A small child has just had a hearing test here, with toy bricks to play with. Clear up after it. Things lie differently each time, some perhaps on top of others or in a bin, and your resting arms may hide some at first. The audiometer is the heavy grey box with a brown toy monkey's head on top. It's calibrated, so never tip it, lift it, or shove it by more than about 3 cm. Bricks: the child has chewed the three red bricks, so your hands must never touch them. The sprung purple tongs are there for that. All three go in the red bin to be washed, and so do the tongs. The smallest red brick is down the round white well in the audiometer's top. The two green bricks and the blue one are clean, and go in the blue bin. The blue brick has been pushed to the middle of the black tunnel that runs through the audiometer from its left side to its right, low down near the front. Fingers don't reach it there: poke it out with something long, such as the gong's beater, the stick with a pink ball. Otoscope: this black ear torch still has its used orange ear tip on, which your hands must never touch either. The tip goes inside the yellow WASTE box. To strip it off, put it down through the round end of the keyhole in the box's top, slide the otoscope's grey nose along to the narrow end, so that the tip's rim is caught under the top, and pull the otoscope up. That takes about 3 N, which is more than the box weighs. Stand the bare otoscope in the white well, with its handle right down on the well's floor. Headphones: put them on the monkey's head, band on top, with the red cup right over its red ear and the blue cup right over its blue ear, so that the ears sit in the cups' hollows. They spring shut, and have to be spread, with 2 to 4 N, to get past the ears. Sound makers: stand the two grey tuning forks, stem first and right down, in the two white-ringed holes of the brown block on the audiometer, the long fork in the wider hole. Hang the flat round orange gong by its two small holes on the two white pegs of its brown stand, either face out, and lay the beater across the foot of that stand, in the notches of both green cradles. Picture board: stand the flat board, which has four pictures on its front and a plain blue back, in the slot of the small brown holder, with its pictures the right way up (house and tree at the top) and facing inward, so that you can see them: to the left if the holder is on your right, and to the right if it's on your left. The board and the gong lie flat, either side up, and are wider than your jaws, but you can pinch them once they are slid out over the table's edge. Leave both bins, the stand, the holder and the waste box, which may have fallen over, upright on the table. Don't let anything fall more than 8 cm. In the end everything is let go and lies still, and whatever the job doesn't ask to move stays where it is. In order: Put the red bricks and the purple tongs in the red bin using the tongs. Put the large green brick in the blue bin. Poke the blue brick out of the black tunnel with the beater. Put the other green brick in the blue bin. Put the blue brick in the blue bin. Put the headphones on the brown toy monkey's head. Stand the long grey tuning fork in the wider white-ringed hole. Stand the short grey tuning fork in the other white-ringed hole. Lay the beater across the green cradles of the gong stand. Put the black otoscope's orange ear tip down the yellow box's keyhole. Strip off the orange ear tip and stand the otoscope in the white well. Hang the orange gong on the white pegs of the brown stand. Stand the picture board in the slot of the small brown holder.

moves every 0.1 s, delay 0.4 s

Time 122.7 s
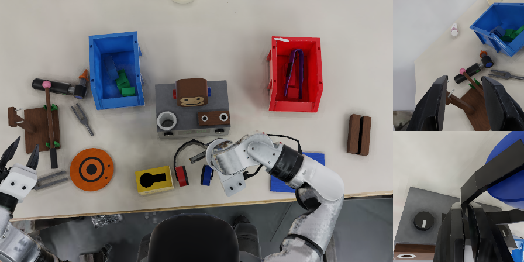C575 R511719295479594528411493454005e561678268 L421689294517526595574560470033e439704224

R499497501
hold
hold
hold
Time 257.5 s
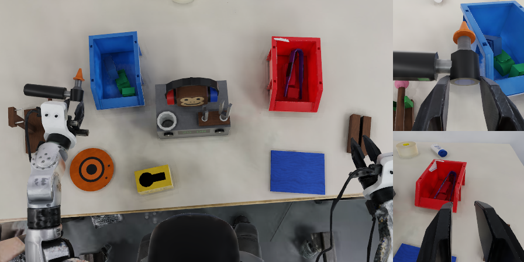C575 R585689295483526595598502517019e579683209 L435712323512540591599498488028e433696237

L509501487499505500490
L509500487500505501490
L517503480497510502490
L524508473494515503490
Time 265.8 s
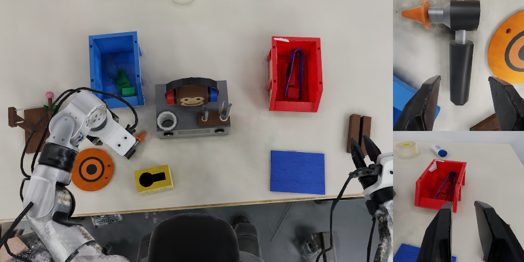C575 R585689295483526595598502517019e579683209 L452721305499600498437498422046e438674262

hold
hold
hold
L501511500
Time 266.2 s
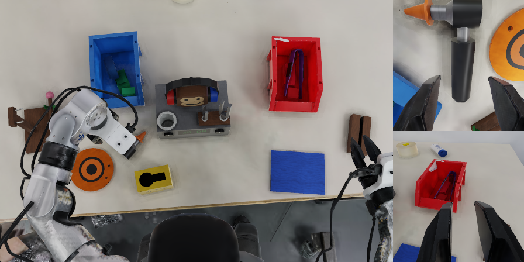C575 R585689295483526595598502517019e579683209 L452720306498600499437498422046e439674263

L502523499501499499500
L501527499
L500524499
L500520500
L498520500e503501502
L498514499e502498502
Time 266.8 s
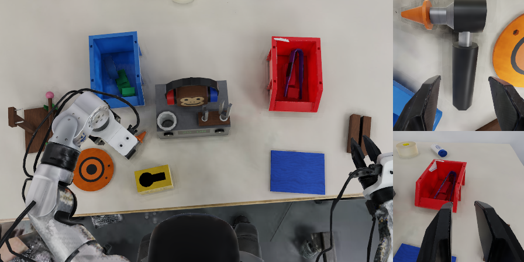C575 R585689295483526595598502517019e579683209 L452724305499600499437499422046e439675263

L500507498
L500503498499500500467
L500500500500500500467
L500500500500500499480
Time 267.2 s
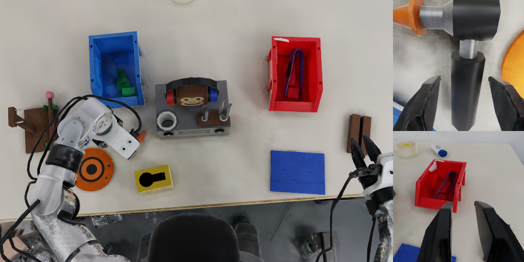C575 R585689295483526595598502517019e579683209 L452731306499600500438499422046e440678263

L500500500500500499487
L500500500500499499487
L500500500500499500487
L500487500
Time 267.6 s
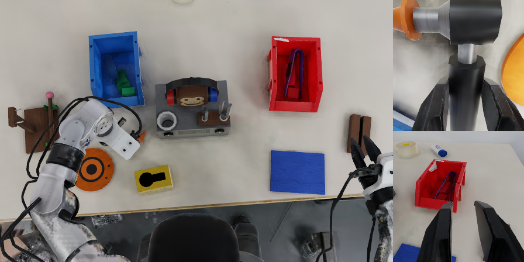C575 R585689295483526595598502517019e579683209 L452732305498600499437498422028e440677263

L500475500
L502466500
L504464501
L503476501
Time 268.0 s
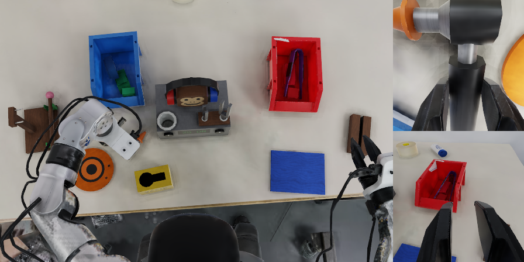C575 R585689295483526595598502517019e579683209 L452732305499600499438499422028e440677263

L503488501
L502496500
L501497501
L501497501
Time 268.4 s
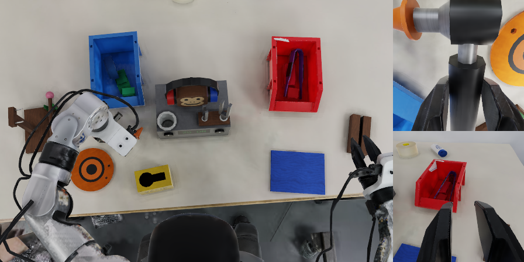C575 R585689295483526595598502517019e579683209 L451722305498600499438498422028e438673263

L501498501
L501498501
hold
hold
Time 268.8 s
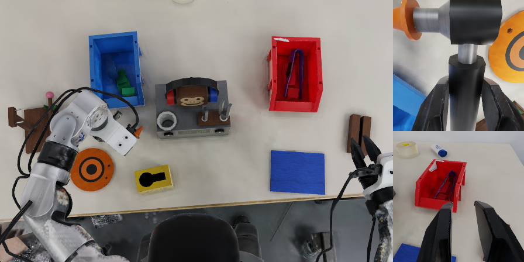C575 R585689295483526595598502517019e579683209 L452720305498600499438498422028e438672263

hold
R475507498500488501500
R451515497500476502500
R433521495501467503500
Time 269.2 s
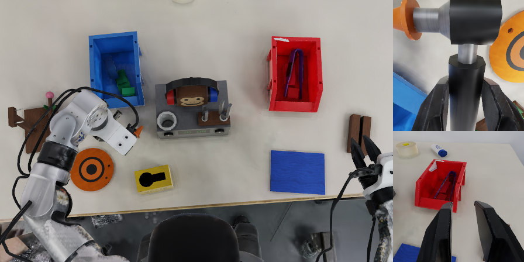C575 R585689295483526595598502517019e579684209 L452720305499600499438499422028e438672263

R430523494501465503500
R429523492500465503540
R429523491500465502540
R429524489500465502538
R429524488500465502519
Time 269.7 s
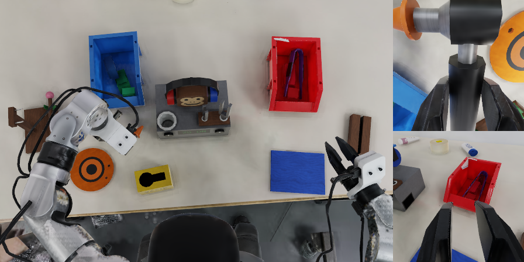C575 R570693294458525587590503543019e579685210 L452720305499600499438499422028e438672263

R431526487499466501508
R431526486499467501500
R431526485499467500500
R431526483498467499500
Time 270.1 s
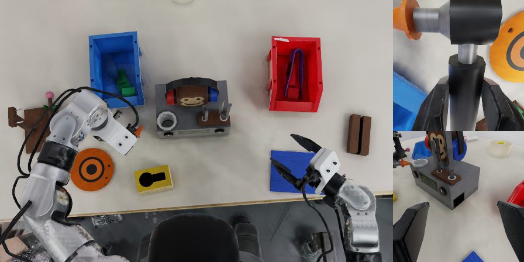C575 R546699292425522563565503576067e579690218 L452720305499600499438499422028e438672263

R431526482498467497500
R432527481499468496500
R433526481499469494500
R434526480500469493500
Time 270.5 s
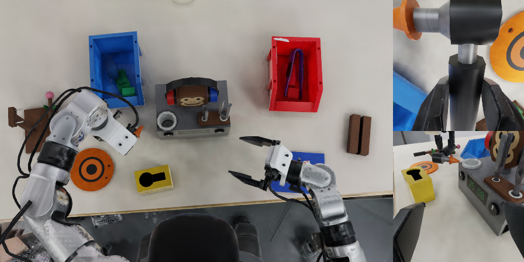C575 R522706289407520530531502595072e575696231 L452720305499600499438499422028e438672263

R458519485500479494500
R481513489499490496500
R496505493499496498500
R495499495500497500500
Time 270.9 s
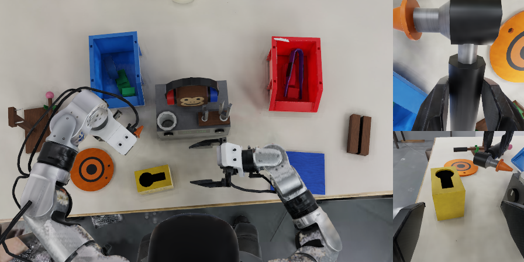C575 R498713285403523494494501600072e565701246 L452720305499600499438499422028e438672263

R495499496
R495498496
R496498497
R498498498
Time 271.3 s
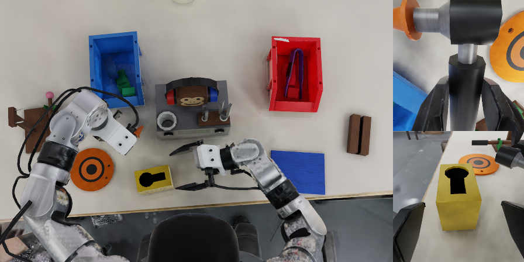C575 R491717283405527483483502599072e559702251 L452720305499600499438499422028e438672263

R498498499
R499498499
hold
hold
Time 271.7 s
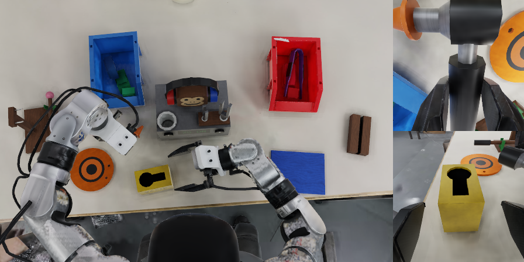C575 R490717282406528481481502598072e559702252 L452720305499600499438499422028e438672263

hold
hold
R492508499
R484516497
